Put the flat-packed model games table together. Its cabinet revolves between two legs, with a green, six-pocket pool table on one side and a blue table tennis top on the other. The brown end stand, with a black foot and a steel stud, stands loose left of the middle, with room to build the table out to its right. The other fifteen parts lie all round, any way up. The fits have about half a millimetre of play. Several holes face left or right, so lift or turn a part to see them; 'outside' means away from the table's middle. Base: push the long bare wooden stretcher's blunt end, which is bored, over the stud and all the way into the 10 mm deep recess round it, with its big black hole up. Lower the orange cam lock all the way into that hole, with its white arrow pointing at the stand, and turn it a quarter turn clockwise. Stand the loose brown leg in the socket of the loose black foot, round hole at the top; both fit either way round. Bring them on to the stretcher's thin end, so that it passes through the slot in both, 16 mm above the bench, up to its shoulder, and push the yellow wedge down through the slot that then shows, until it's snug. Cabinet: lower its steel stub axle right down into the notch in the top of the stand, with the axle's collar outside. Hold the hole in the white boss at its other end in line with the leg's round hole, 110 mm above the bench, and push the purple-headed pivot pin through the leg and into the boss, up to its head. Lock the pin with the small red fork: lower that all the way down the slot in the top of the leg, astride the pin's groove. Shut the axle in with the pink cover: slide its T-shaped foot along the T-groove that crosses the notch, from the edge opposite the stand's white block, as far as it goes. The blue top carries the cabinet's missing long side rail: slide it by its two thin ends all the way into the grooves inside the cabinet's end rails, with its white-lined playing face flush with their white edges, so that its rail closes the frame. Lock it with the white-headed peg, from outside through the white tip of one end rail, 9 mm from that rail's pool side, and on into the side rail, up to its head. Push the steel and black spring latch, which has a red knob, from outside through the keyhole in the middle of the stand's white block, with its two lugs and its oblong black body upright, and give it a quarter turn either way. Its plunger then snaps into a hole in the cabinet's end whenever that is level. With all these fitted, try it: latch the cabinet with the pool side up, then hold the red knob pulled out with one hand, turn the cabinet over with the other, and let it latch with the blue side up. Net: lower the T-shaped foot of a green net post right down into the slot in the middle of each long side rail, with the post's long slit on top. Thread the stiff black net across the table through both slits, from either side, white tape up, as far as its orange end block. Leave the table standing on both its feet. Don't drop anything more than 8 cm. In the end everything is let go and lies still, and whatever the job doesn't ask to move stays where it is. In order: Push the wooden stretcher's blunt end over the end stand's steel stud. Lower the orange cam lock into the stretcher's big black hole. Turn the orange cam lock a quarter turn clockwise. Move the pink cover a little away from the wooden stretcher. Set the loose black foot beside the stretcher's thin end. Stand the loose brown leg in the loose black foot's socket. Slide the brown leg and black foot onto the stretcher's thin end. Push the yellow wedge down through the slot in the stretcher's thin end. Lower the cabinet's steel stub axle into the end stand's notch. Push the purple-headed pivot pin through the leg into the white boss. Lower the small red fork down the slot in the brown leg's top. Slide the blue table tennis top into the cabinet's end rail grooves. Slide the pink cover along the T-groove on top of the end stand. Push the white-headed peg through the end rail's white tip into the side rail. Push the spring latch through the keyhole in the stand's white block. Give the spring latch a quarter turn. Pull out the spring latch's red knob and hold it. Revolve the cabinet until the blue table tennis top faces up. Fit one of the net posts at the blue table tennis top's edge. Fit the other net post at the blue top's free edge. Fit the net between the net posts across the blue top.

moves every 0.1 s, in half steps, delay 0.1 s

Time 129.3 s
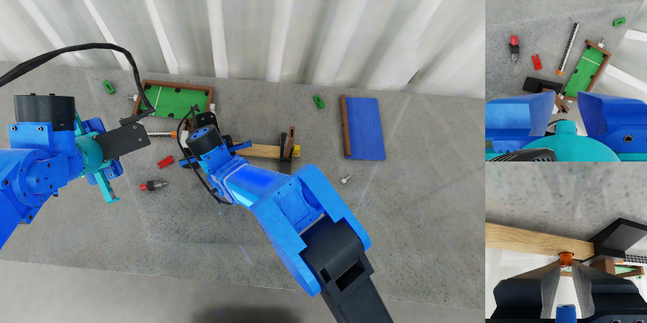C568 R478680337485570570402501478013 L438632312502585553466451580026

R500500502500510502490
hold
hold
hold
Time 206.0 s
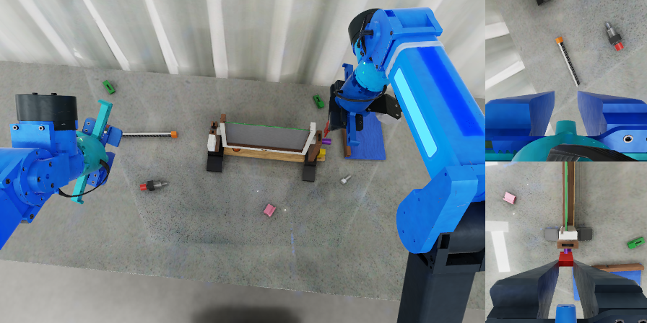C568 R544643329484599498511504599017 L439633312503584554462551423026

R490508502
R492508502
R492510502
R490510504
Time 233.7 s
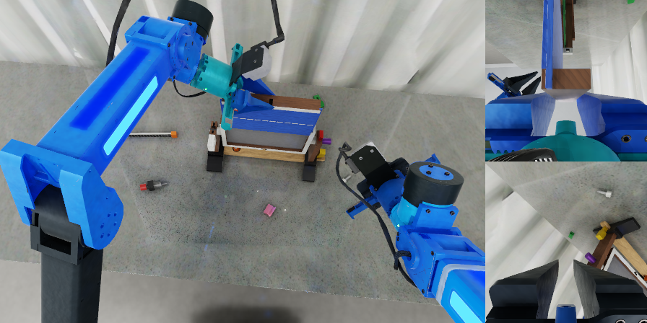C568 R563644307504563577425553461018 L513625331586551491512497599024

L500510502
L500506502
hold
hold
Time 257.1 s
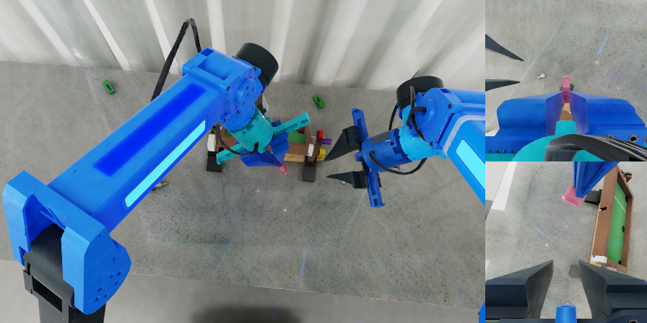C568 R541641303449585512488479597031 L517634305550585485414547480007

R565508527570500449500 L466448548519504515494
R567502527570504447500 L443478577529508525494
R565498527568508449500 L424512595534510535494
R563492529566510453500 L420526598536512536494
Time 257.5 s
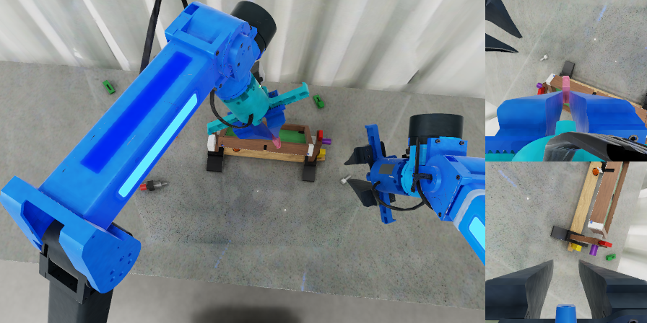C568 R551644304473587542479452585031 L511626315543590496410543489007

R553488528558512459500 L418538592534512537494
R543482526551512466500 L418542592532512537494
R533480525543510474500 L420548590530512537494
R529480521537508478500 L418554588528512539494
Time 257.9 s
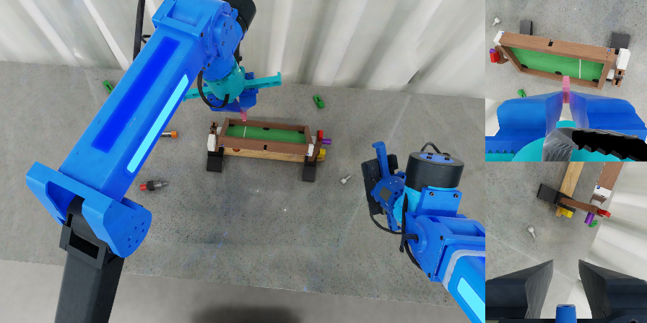C568 R561646305498573568471434570031 L495634335521597514402520504007

R519478519525504487500 L429564571523510533494
R509476516518502491500 L441572561519508527494
R503478512512500495500 L466570540513504517494
R502484510508500496500 L483560527510502510494
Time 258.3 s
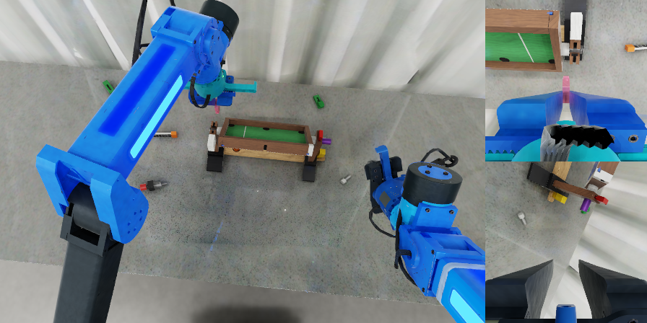C568 R563646306503568574469431565031 L484646344506597521401504510007

R502484508508500498500 L495554514506500504494
R502484508508500498500 L499544512506500502494
R500486508506500498500 L499520512506500502494
R500494504 L496504508
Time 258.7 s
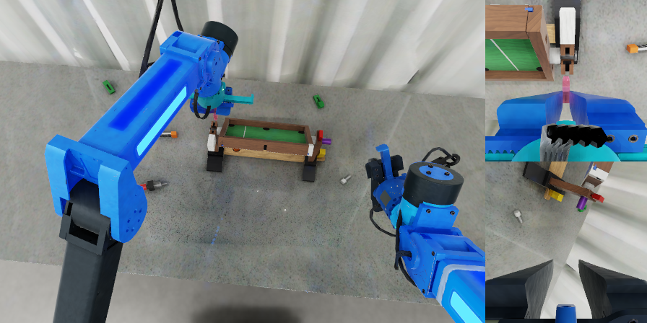C568 R563644307503566575469429563031 L483656345504597523401502511007

L496498506
L496500504
L496498504
L496498504
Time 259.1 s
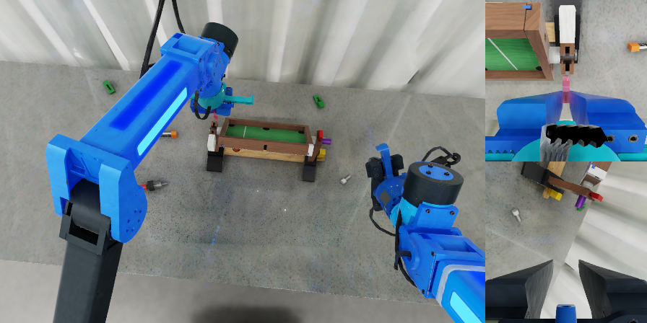C568 R563644307504565576468429563031 L483657346504597524401501512007

L498500502
L498500502
hold
hold
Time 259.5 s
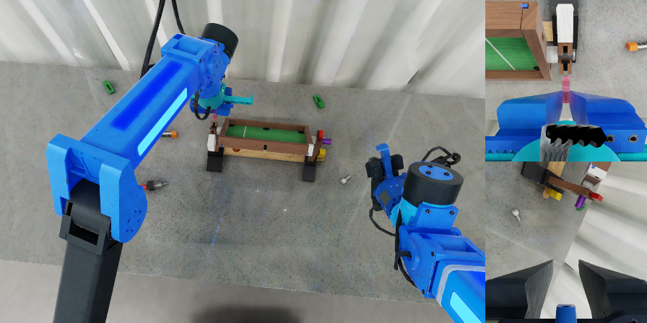C568 R563644307504565576468429563031 L482657346503597525401500511007

hold
L502496498
L502496496
L502496496
L502500494
L502500496
hold
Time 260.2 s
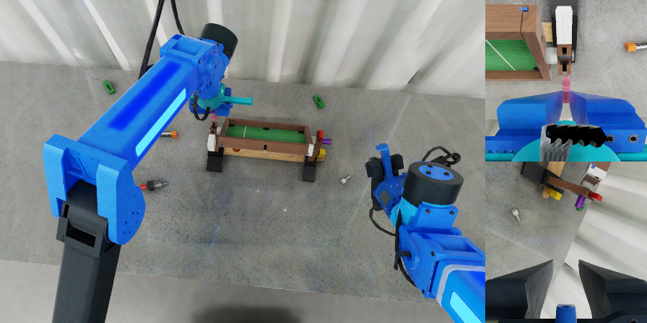C568 R563644307504565576468429563031 L482656345503597525401500511007

hold
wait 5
L500500496
L500500494
L500500492
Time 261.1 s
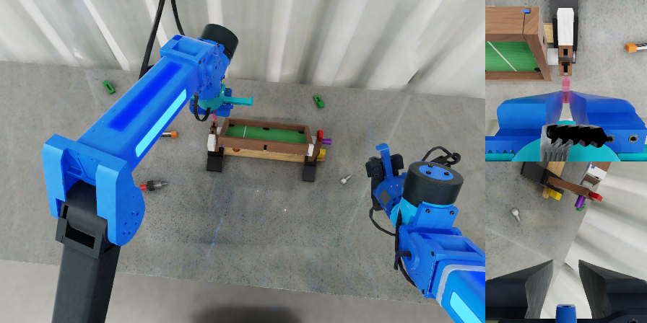C568 R563644307504565576468429563031 L482656345503597525401500511007

L500502492
L500504490
L500504492
L500502496
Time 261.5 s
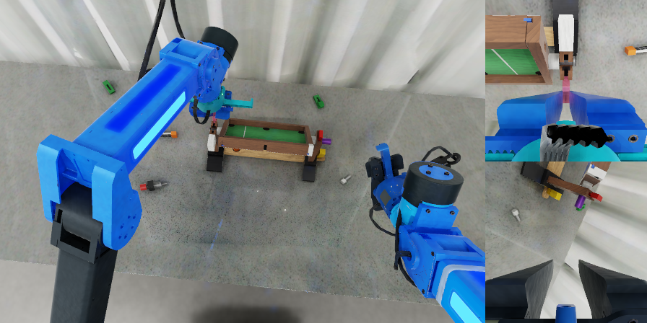C568 R563644307504565576468429563031 L482656343503597525401500511007

hold
hold
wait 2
L500502492
L497502486
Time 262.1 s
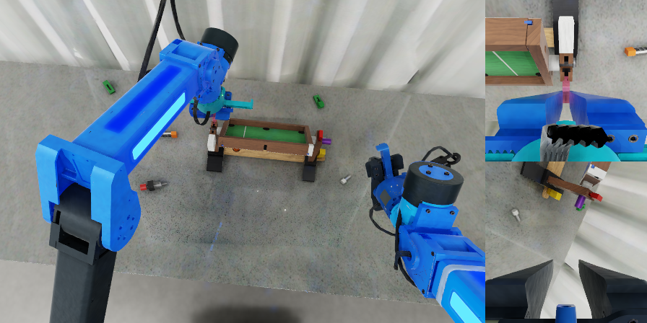C568 R563644307504565576468429563031 L482656343503597525401500511007

L497502486
L500502494
hold
hold
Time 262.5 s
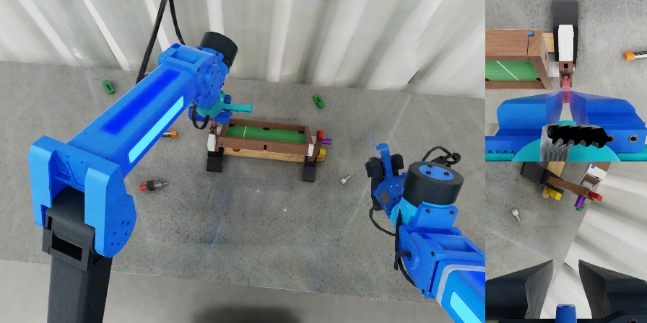C568 R563644307504565576468429563031 L482656341503597525401500511007

hold
L500502496
L500502490
L499502486
L499502486500500498494
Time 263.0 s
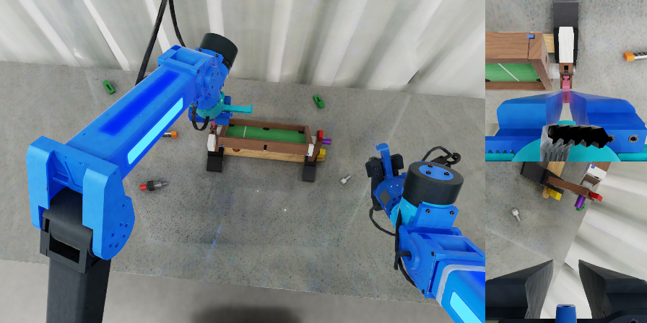C568 R563644307504565576468429563031 L482656340503597525401500511007

L500502492
hold
hold
hold
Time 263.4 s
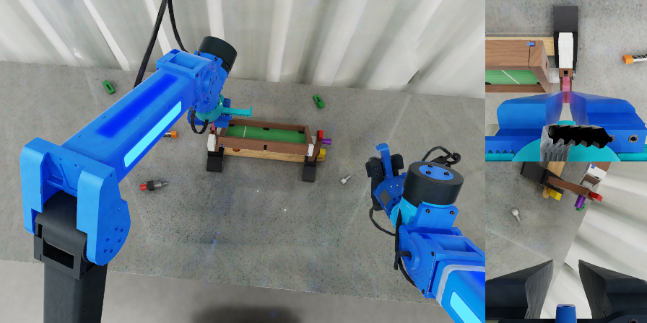C568 R563644307504565576468429563031 L482656339503597526401501511007

L500502496
L500502492
L500502490
L498502490
L497502488
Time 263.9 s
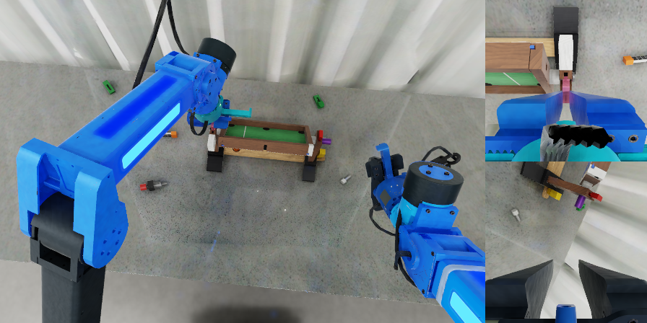C568 R563644307504565576468429563031 L482656338504596526401501511007

L499502488
L499502488
L499502486
L501502488
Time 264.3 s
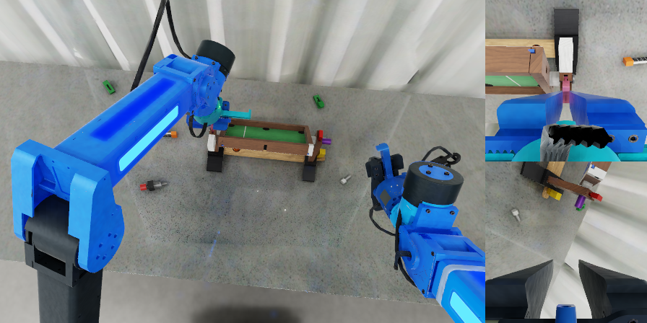C568 R563644307504565576468429563031 L482656337505596527401502511007

L502502490
L500502492
L500502492
L500502492
L500502492
L500502492
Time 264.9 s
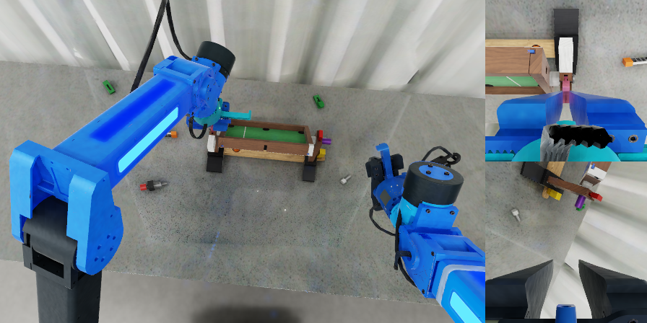C568 R563644307504565576468429563031 L481656337504596527401501511007

L500502496
hold
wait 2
L500502502
L500500506
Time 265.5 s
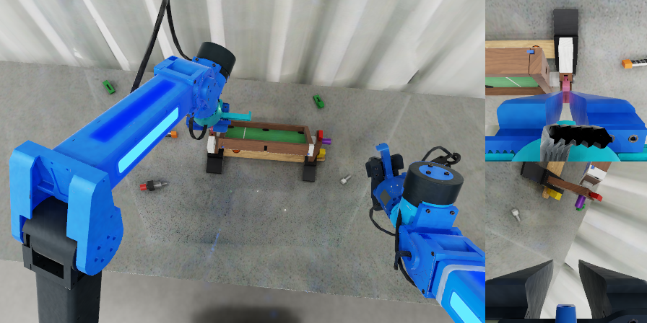C568 R563644307504565576468429563031 L481656336504596526401501511007

L502500510
L503500514
L501500514
L501500514
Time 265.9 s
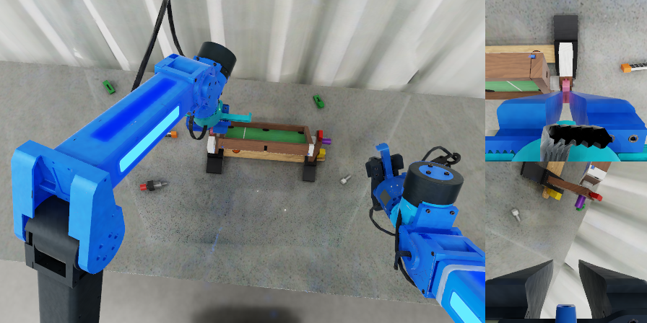C568 R563644307504565576468429563031 L481656335503597523401501511007

L501500514
L501500514
L503500514
L501500512
L500500508
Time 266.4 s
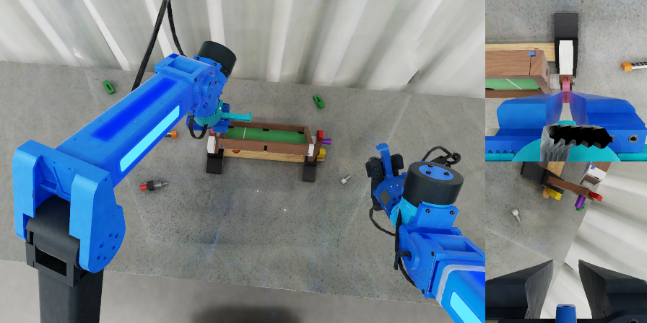C568 R563644307504565576468429563031 L481656336504597524401501511007

L500500506
hold
hold
hold
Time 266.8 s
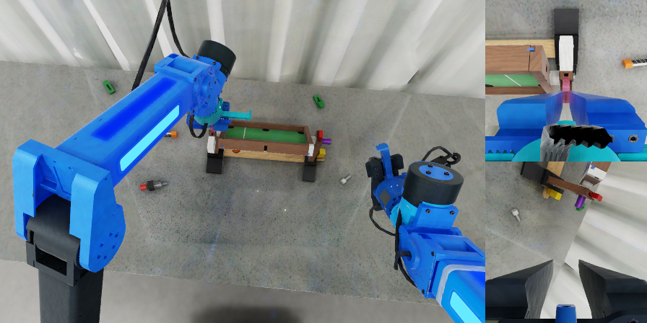C568 R563644307504565576468429563031 L482656337504597526401501511007

L500500496
L500500494
L500500490
L499502488
L499502488
L499502488
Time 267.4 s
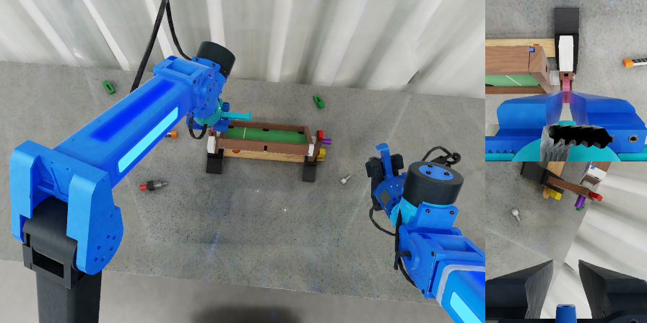C568 R563644307504565576468429563031 L482656337505596527401502511007

L499502488
L499502488
L499502488
L500500490
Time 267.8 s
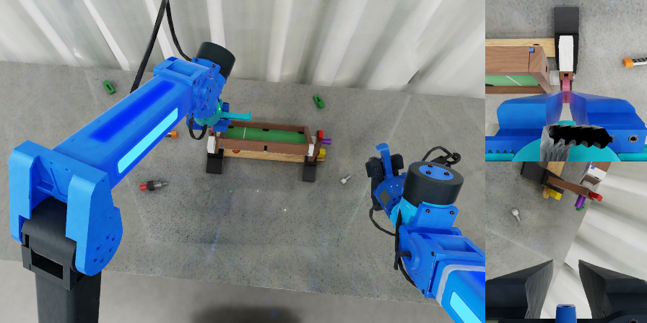C568 R563644307504565576468429563031 L482656337504596528401501511007

L500500492
L500500492
L500500494
L500500494
L500500494
hold
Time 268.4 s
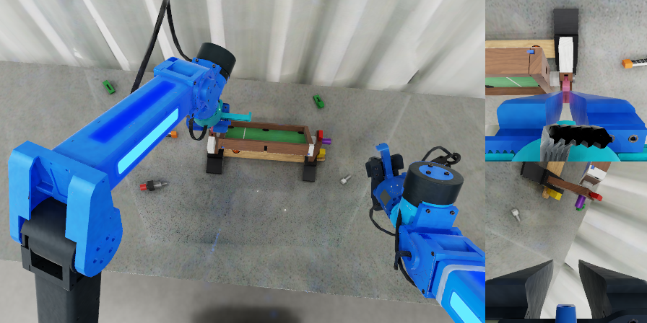C568 R563644307504565576468429563031 L481656336504596527401501511007

hold
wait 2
L500502504
L500502508500498500494
L500502508
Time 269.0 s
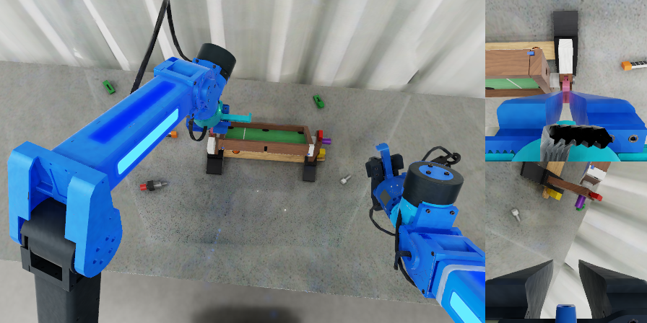C568 R563644307504565576468429563031 L481656335504597525401501511007

L501500512
L501500512
L501500512
L501500512
L500502510
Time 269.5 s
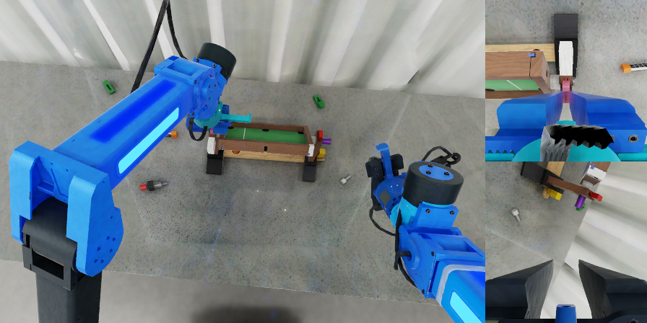C568 R563644307504565576468429563031 L481656335503597524401501511007

L500502510
L500500510
L500500508
L500500508
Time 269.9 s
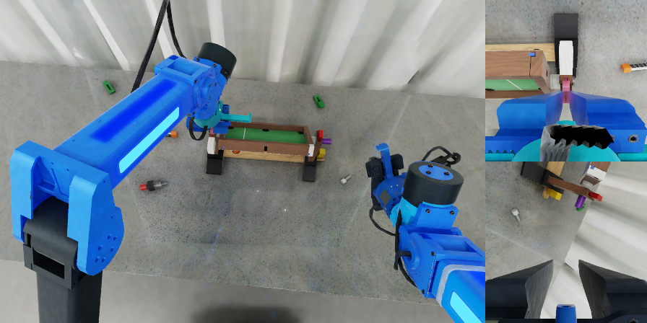C568 R563644307504565576468429563031 L481656335503597524401501510007

L500500504
L500500500
L500500496
L500500492
L499500488
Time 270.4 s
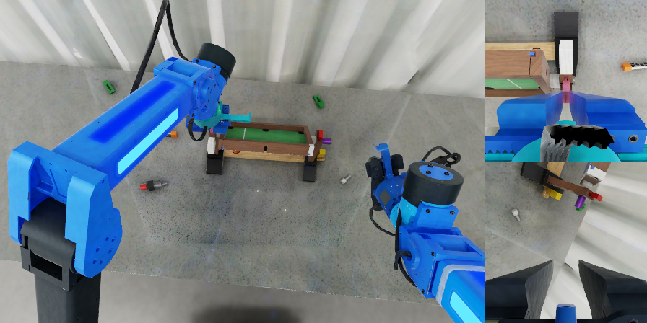C568 R563644307504565576468429563031 L481656335504597526401501510007

L499500486
L499500486
L497500486
L497502486
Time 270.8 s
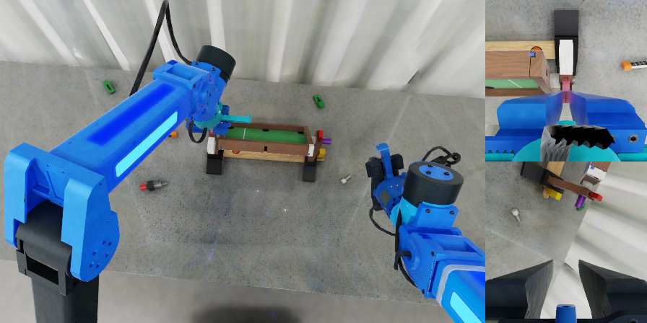C568 R563644307504565576468429563031 L481656335504596528401501510007

L497502486
L497500486
L497502486
L500500490
L500500490
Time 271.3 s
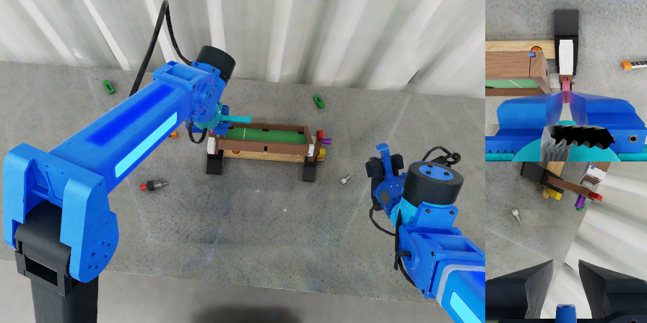C568 R563644307504565576468429563031 L481656335504596528401501510007

L500502490
L500500492
L500500492
hold
hold
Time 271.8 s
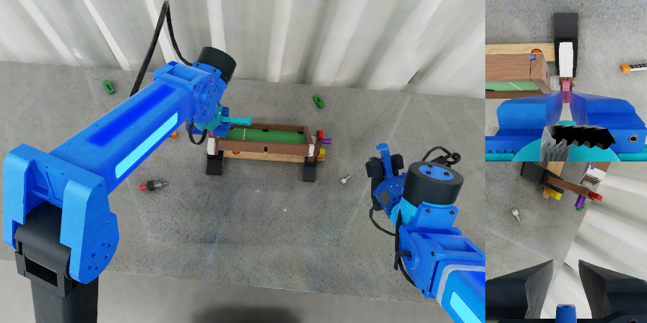C568 R563644307504565576468429563031 L481656334503596527401501510007

hold
L500500500500500498514
L500500500500500498509
L500500502500500500506
L501492516508498500500
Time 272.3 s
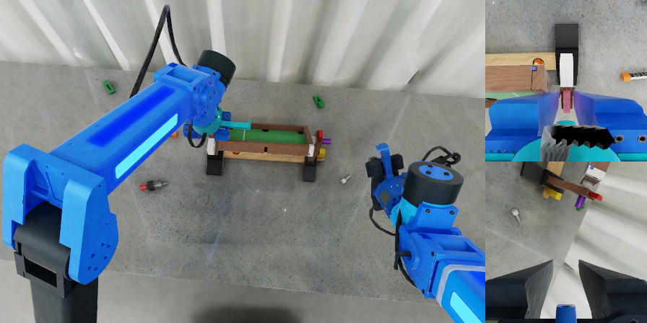C568 R563644307504565576468429563031 L481657331504597522401502511016

L501492518508498500500
L499496512
L498496508
L498498506
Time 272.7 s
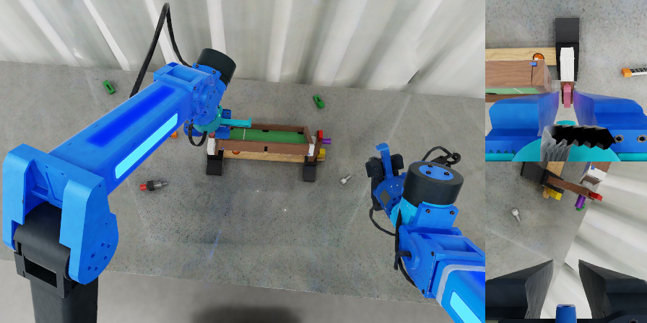C568 R563644307504565576468429563031 L481657333504597525401502510016

hold
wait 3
R497508486498502490492 L500482494
R495516472493502480492 L498464490
R494530458489506466495 L479452479502496498500
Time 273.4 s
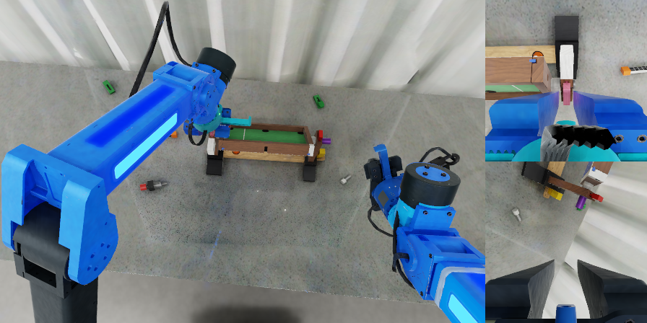C568 R562644305507566575465431564024 L481654333504597526400501510016

R496538450486508459500 L463450472506492498500
R496558452482510447500 L430456461512484493500
R496570460479512439500 L408460458518478491500
R497588488477512433500 L396456457522476489500
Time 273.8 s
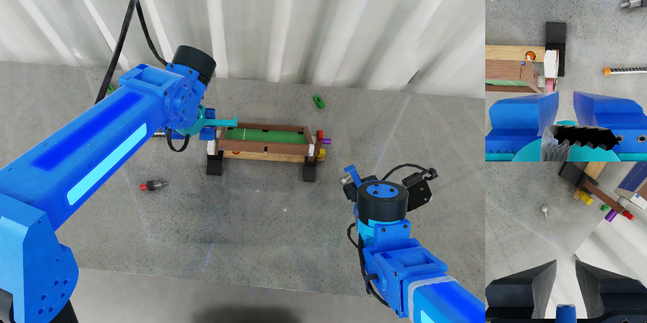C568 R559653298527568568451449570023 L472646326504595531400503503016

R499594512481514433500 L400454458524476489500
R500588536487512440500 L408458458523478487500
R500580544490510450500 L412462462521480487500
R504564540492508460500 L428468467518484489500
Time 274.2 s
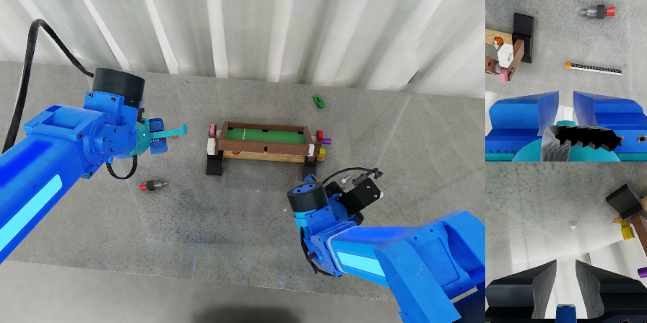C568 R557671302556560557441481578023 L451638318503590544401510487016

R503554530491506468500 L441472473516488491500
R505542522491506474500 L457478478512492493500
R505538516491504478500 L465482482510494496500
R508522504493502484500 L484490491506500498500
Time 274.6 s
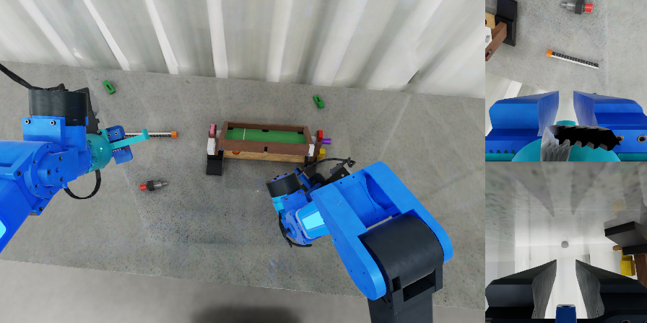C568 R556681310568551553441495581023 L439633312501585552404516477016

R508510494496502490500 L500494496
R508504492496502494500 L506498498
R506506490 L506498498
R506506490 L506498498
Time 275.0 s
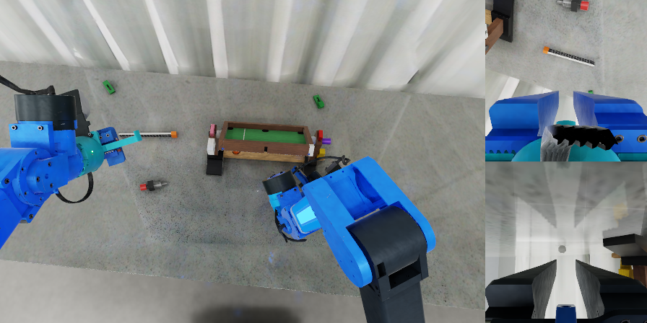C568 R556682311570549552441498581023 L437633312501584554404516476016

R506506490 L506498498
R506504492 L504500500
R504502494
R502502496
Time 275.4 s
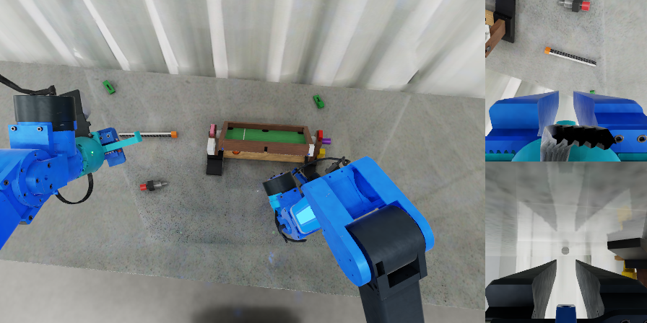C568 R557683310571549551442500581023 L438632312502584554404517478016

hold
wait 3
R506504506
R512508509
R517510513
